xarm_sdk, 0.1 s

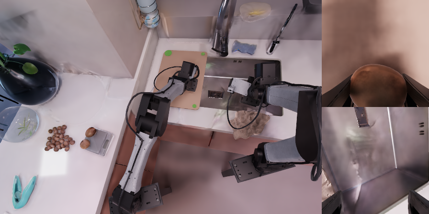R 293 -343 355, 48 -14 -87, 68 -56 47, 66. L 491 -136 240, 43 -29 -85, -58 -82 -1, 46. Camera 3 -1 1080, 43 6 -90, -25 -95 -19
right.set_servo_cartesian([292.7, -342.9, 355.1, 151.6, -9.8, 55.6])
right.set_gripper_position(574)
left.set_servo_cartesian([491.3, -136.0, 239.8, -179.4, -31.4, -35.5])
left.set_gripper_position(401)

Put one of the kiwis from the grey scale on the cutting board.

right.set_servo_cartesian([292.7, -342.8, 355.1, 151.7, -9.9, 55.7])
right.set_gripper_position(569)
left.set_servo_cartesian([491.8, -136.0, 240.4, -179.5, -31.7, -35.5])
left.set_gripper_position(350)
